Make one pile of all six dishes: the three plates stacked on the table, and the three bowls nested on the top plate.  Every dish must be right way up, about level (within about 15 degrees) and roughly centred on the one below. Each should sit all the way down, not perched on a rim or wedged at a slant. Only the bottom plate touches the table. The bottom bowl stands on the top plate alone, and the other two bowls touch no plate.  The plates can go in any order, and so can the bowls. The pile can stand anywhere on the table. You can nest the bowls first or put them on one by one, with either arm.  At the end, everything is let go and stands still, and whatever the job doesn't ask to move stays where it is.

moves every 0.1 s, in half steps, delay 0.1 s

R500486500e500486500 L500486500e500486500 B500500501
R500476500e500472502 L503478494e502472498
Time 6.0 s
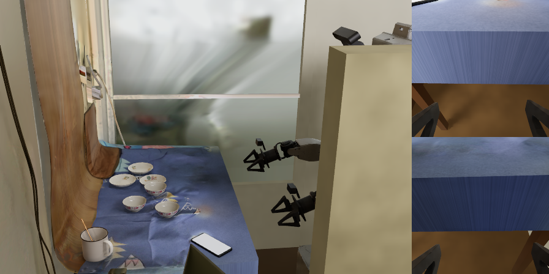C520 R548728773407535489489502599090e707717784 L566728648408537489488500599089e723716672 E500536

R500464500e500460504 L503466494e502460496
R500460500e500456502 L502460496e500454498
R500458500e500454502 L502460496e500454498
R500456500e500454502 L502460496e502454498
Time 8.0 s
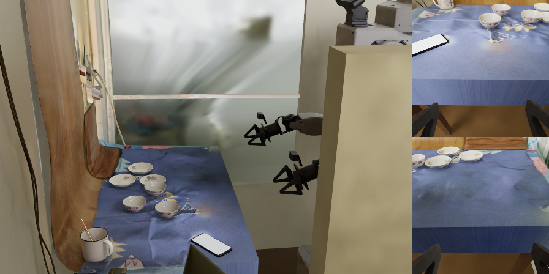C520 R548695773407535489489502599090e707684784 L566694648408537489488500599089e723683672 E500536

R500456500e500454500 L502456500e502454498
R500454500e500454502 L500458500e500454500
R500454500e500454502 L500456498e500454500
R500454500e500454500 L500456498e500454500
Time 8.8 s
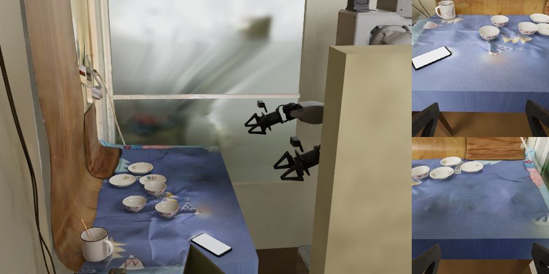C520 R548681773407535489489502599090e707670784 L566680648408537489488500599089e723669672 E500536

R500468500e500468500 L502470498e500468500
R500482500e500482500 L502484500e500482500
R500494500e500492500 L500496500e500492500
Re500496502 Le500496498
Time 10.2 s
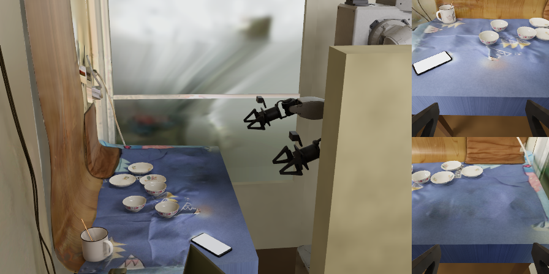C520 R546676773407535489489502599090e705666784 L564676648408537489488500599089e721664672 E500536

B519493500
B519493500
B519493500
B519493500
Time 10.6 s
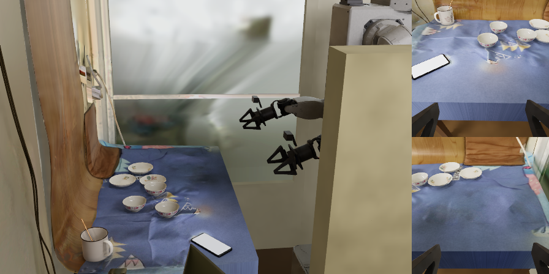C520 R541676774407535489489502599090e700666785 L559676649408537489488500599089e716664673 E500536

R500496500 B519493500
B519493501
B519493501
R500496500 B518493500
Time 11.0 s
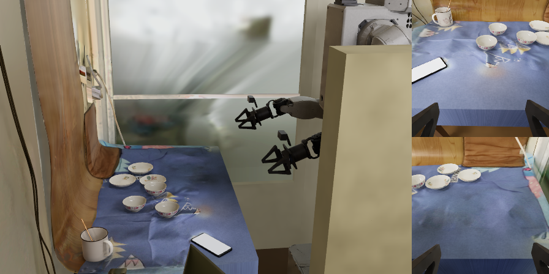C520 R536676775407535489489502599090e695666786 L554676650408537489488500599089e711664674 E500536

B518493500
B518493500
B519493500
B519493500
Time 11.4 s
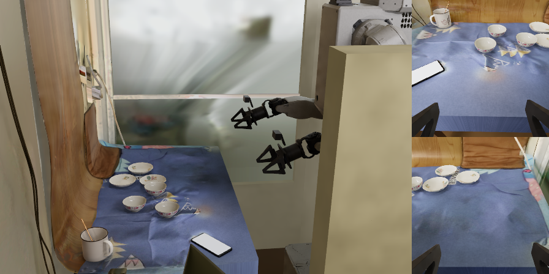C520 R531676776407535489489502599090e690666787 L549676651408537489488500599089e706664675 E500536

B519493500
B519493500
B519493500
B519493500
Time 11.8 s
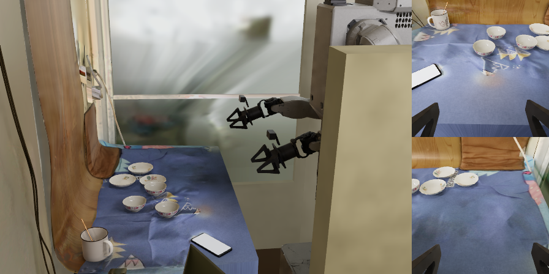C520 R526676777407535489489502599090e685666788 L544676652408537489488500599089e701664676 E500536

B519493500
B519493500
B519493500
B519493500
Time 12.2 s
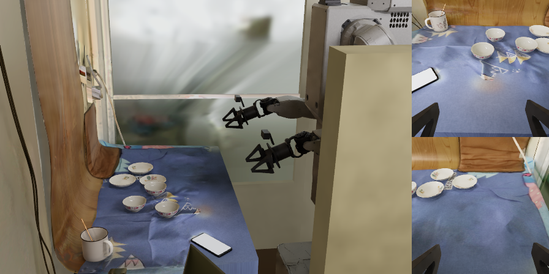C520 R521676778407535489489502599090e680666789 L539676653408537489488500599089e696664677 E500536

B519493500
B519493500
B519493500
B519493500
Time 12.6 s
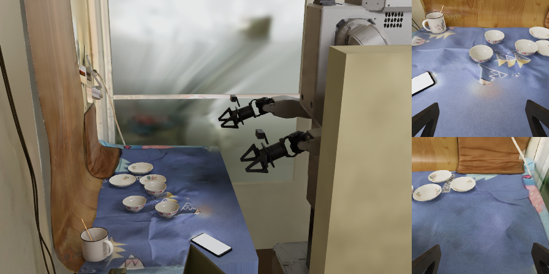C520 R516676779407535489489502599090e675666790 L534676653408537489488500599089e691664678 E500536

B519493500
B518493500
B518493500
B518493500
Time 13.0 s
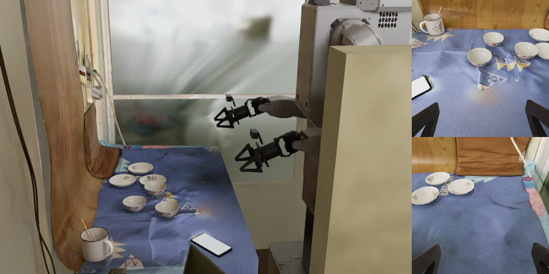C520 R511676780407535489489502599090e670666791 L529676654408537489488500599089e686664679 E500536

B519493500
B519493500
B519493500
B519493500
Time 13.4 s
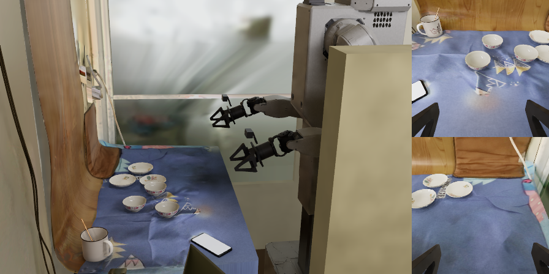C520 R506676780407535489489502599090e665666792 L524676655408537489488500599089e681664680 E500536

B519493500
B519493500
B519493500
B519493500
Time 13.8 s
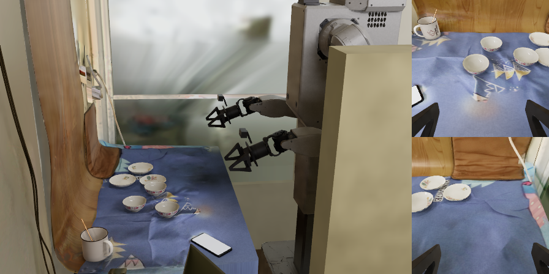C520 R501676781407535489489502599090e660666792 L519676656408537489488500599089e676664681 E500536

B519493500
B519493500
B519493500
B519493500
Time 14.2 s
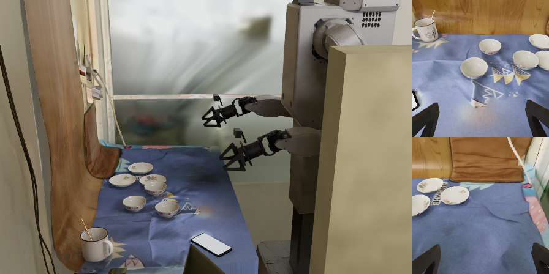C520 R496676782407535489489502599090e655666793 L514676657408537489488500599089e671664681 E500536

B519493500
B519493500
B519493500
B518493500
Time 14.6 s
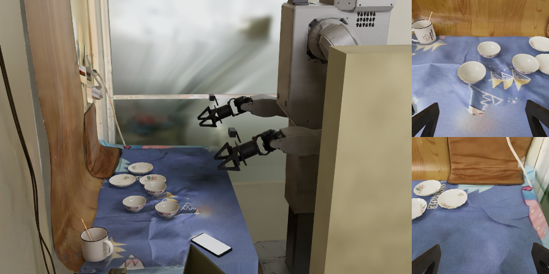C520 R491676783407535489489502599090e650666794 L509676658408537489488500599089e666664682 E500536

B518493500
B518493500
B519493500
B514495500
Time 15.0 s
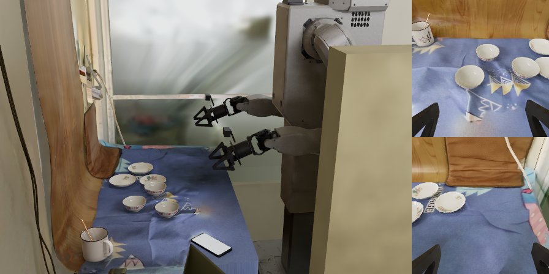C520 R486676784407535489489502599090e646666795 L504676659408537489488500599089e662664683 E500536

B510496500
B505498500
hold
hold
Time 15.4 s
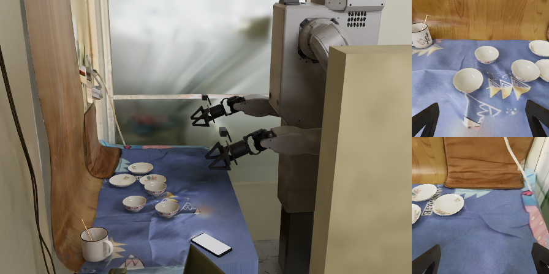C520 R484676784407535489489502599090e643666796 L502676659408537489488500599089e659664684 E500536

hold
L498496500498502500500e498498500
L490492503494506503500e492500497
L479484510487512507500e485504494
L466478514481520508500e473510489
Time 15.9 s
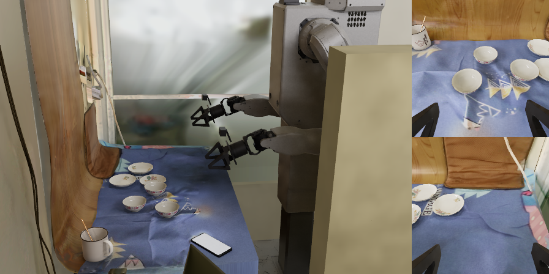C520 R484676784407535489489502599090e643666796 L501675660407536491491503600089e658665683 E500536

L458476517475526507500e466512484
L453476521471530509500e458516483
L451480525465536506500e452516480
L453490527459538503500e446516480
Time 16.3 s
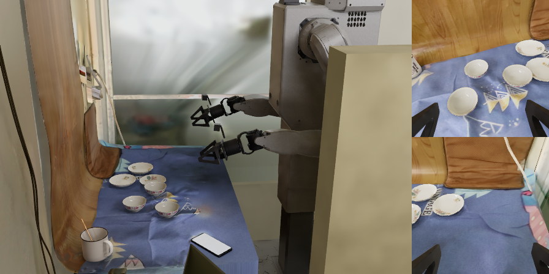C520 R484676784407535489489502599090e643666796 L493672665405531503510521597089e651667681 E500536

L453498521456540499500e442516475
L460510520453542493500e438516475
L465520508449540488500e436514475
L470530497448538482500e434512474
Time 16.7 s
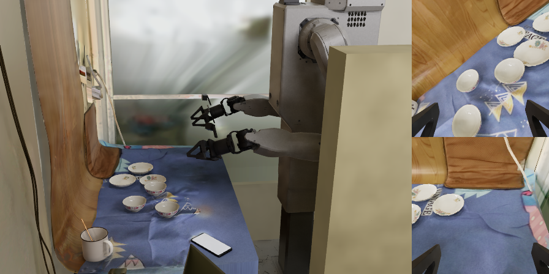C520 R484676784407535489489502599090e643666796 L486674671410539520539549578089e641671677 E500536

L478540481448536476500e434510474
L484540466447530474500e434508474
L490538450449526472500e438506477
L497536441451520468500e440504477
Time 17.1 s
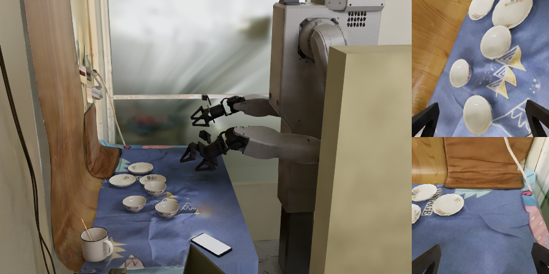C520 R484676784407535489489502599090e643666796 L483684667425562522565562544089e629673673 E500536

L500530432455514467500e444502479
L504520430459510469500e450500480
L506512434465508474500e458498483
L507506442472504477500e465498486
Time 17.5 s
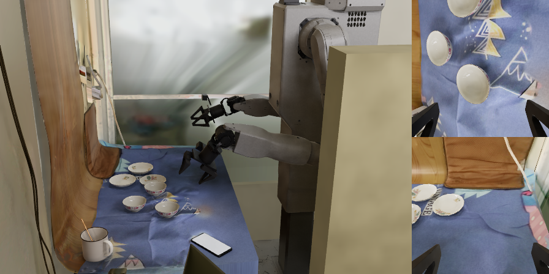C520 R484676785407535489489502599090e643666796 L485691655444582506582555518089e619674669 E500536

L507502455480502482500e473496489
L503496472487500490500e485496492
L499496488494500497500e494496495
L501498494
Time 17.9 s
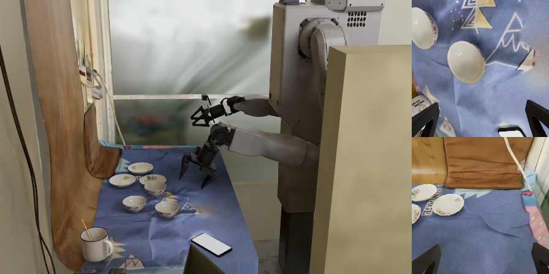C520 R484676785407535489489502599090e643666796 L486692647452588496587548511089e615674667 E500536

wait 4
R498496496e498498500
R493494487504494502500e494500499
R485488472509488507500e486504498
R477484455515482512500e478506497
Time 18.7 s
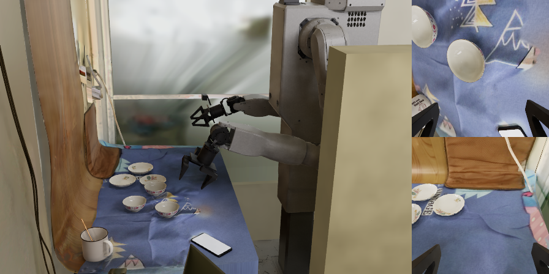C520 R483676783407534488487500599090e642666795 L486692647453588496587548510089e615674667 E500536

R472482442519478514500e470510497
R469482434524474515500e464512496
R467482422528470515500e458514497
R468484410530464516500e452514497
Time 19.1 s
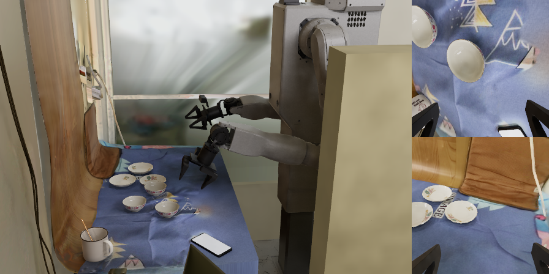C520 R478673771407528477472483594090e637668794 L486692647453588496587547510089e615674667 E500536

R471488404534460516500e448514496
R475494403540460517500e446514496
R479502399545458515500e444512496
R483512399547456513500e442512495
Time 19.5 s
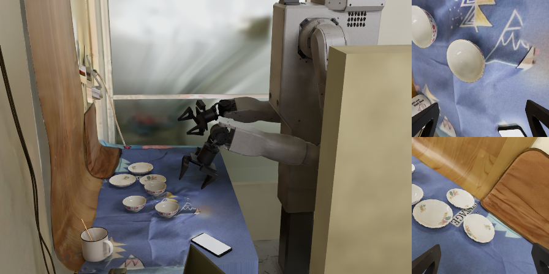C520 R474673751413527459451455575090e627671793 L486692647453588496587547510089e615674667 E500536

R486518410549458512500e440510495
R489526420551460508500e440508495
R492532431554460506500e442506495
R492534445556464506500e442506495
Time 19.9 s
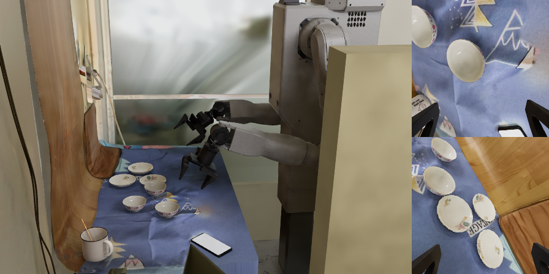C520 R473679733426540446437431536090e617673792 L486692647453588496587547510089e615674667 E500536

R491534459554468506500e446504496
R491534471552472504500e450502496
R490532485550476504500e454500497
R489526493546480503500e458500499
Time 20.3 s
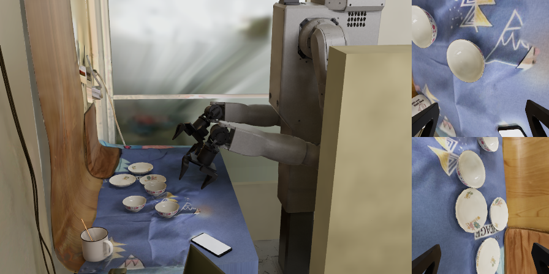C520 R472687725436558450436424493090e607675791 L486692647453588496587547510089e615674667 E500536

R488520499540484503500e464498500
R490514503532488502500e470498499
R491508505524492503500e480498500
R494504503514496502500e488498501
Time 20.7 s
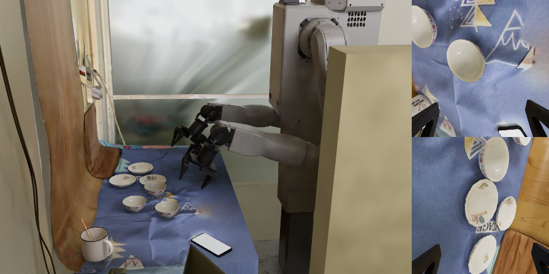C520 R470691725439569460439428467090e601675790 L486692647453588496587547510089e615674667 E500536

Re494498501
hold
hold
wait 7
R492526497500500500460 L490504499501500488460
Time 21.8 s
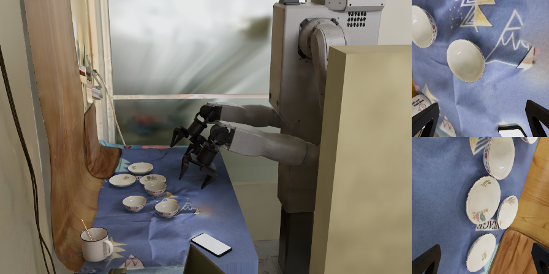C520 R470692725440570462440429464090e599675790 L486692647453588496587547510089e614674667 E500536

R487550492500500500460 L480510500503500478460
R485558492500500498460 L468504494500500480460
R493530493500500498463 L474492497499500492471
R487516492498500500478 L482506496500500498487
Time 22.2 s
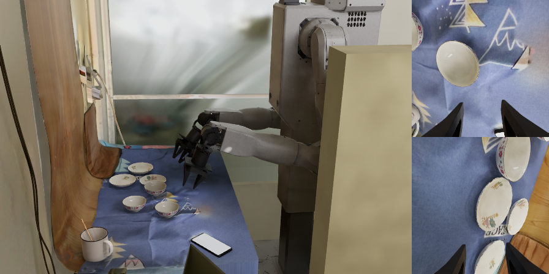C520 R468702725441572463439430463032e598675790 L483694646464593497593536510034e606673665 E500536

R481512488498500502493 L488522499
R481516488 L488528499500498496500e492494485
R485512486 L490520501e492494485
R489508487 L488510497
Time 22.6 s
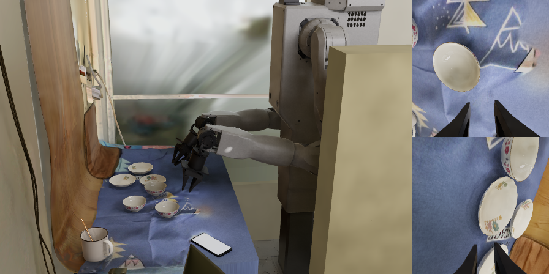C520 R465706724440572463439430462017e596675789 L482699647467594497594534510025e604673664 E500536

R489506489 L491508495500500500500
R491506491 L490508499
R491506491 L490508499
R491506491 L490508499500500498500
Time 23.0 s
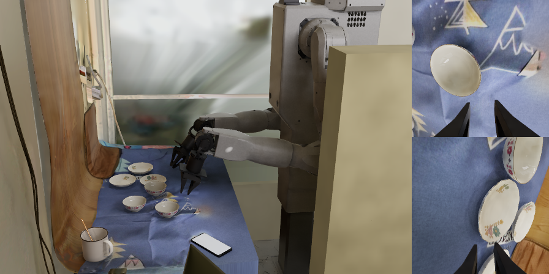C520 R463708723440571463439430463017e594675788 L480701646467594497594533511025e603673663 E500536

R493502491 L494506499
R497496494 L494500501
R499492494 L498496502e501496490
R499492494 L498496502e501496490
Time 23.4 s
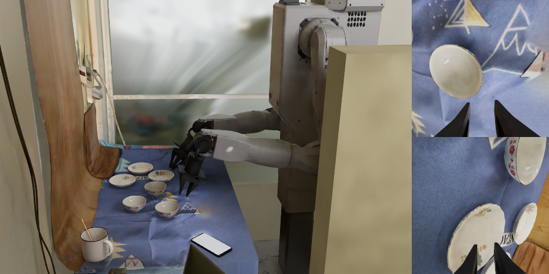C520 R462709722441572463439430462017e593675788 L479703646468595497594532510025e602673663 E500536

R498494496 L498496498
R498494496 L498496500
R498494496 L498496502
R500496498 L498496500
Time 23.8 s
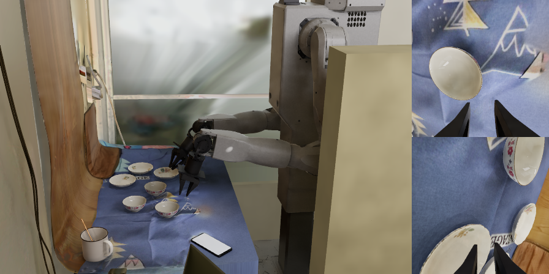C520 R462709722440571463439430463017e594675788 L479703646468595497594532510025e602672662 E500536

R500496500
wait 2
R518498520500508500500
R538496539500516500500
R553500550500520498500
R555508549500518498500
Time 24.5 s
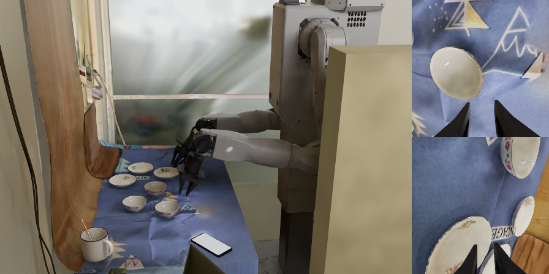C520 R466707725437570466438429467017e598675788 L479703646468595497594532510025e602672662 E500536

R544504541500516498500
R534500536500514498500
R525500529500512498500
R514498520500506500500
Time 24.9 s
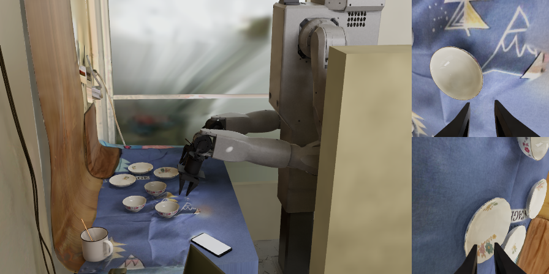C520 R473709732435571473434429474017e609674789 L479703646468595497594532510025e602672662 E500536

R508504515500506500500e509496513
R506510517502506500500
R506510517502506500500
R508512515500506498500
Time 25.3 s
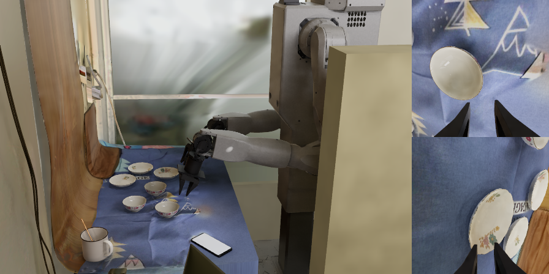C520 R474709734433570476433429477017e611674790 L479703646468595497594532510025e602672662 E500536

R508512515500506498500
R506510515500506500500
R504510517500506500500
R503508512
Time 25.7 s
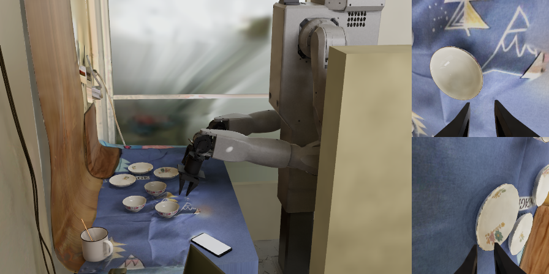C520 R475711736432570478433429479017e612674791 L479703646468595497594532510025e602672662 E500536

R503504508
R501500506
R499500506
R499500506
R499498506
R500498504
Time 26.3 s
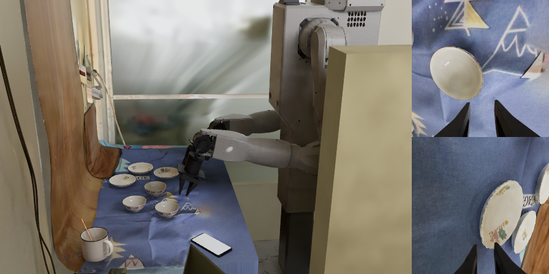C520 R476711737433571479432429480017e613674791 L479703646468595497594532510025e602672662 E500536

hold
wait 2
R490510499 L496510502
R480522496 L490524501
R474528495 L488538499
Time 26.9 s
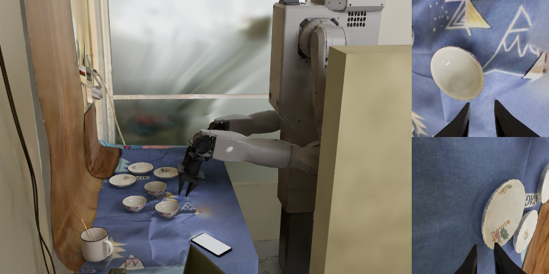C520 R475714738433571479432430480017e612674790 L478704646468595497594533510025e601672662 E500536

R473516491 L488538501
R477510491 L490532503
R487504492 L492516501
R491504495 L494514503
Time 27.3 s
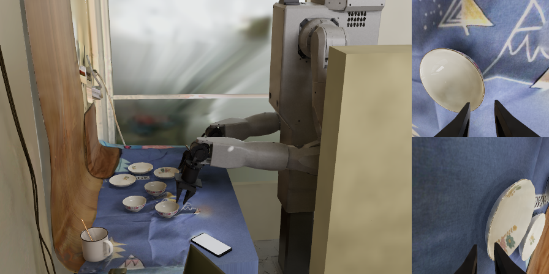C520 R471718738432571480432430480017e609674789 L476711644468595496594532511025e600672662 E500536

R489504493e485498506 L492514503
R489506493e483498508 L494516503
R489502495 L495514506
R490502497 L496512504
